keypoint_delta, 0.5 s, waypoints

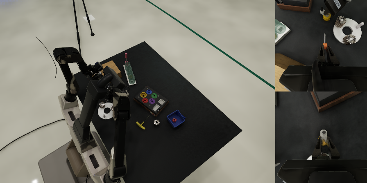R -116 1003 549, 46 86 21, 41 1 -91, 19. L -247 967 655, 62 65 -45, -58 -1 -81, 11. Camera 1038, -1 84 55, 100 1 0

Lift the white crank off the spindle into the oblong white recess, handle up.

R502446501509500482493500517 L500500500506500509493500491
